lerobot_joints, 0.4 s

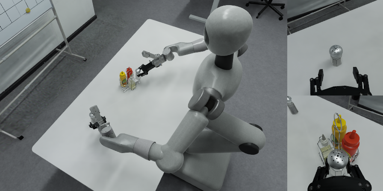R joints 33 45 -57 -92 51 19 5, 525 -75 115, 62 61 -50, 70 -71 0, 36. L joints -23 53 29 -68 -41 18 -30, 560 393 98, 73 -35 -59, -44 -90 0, 69. Camera 3 788 1232, 28 -51 -81, -87 -49 0
{"right_j1.pos": 32.5, "right_j2.pos": 45.2, "right_j3.pos": -57.3, "right_j4.pos": -91.8, "right_j5.pos": 50.6, "right_j6.pos": 18.5, "right_j7.pos": 4.7, "right_grip.pos": 51, "left_j1.pos": -22.8, "left_j2.pos": 52.6, "left_j3.pos": 28.7, "left_j4.pos": -67.8, "left_j5.pos": -40.7, "left_j6.pos": 18.2, "left_j7.pos": -30.5, "left_grip.pos": 98}

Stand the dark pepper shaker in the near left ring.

{"right_j1.pos": 33.0, "right_j2.pos": 44.1, "right_j3.pos": -57.5, "right_j4.pos": -90.8, "right_j5.pos": 50.4, "right_j6.pos": 18.5, "right_j7.pos": 4.7, "right_grip.pos": 31, "left_j1.pos": -25.3, "left_j2.pos": 50.4, "left_j3.pos": 29.8, "left_j4.pos": -64.6, "left_j5.pos": -39.2, "left_j6.pos": 17.6, "left_j7.pos": -31.1, "left_grip.pos": 99}
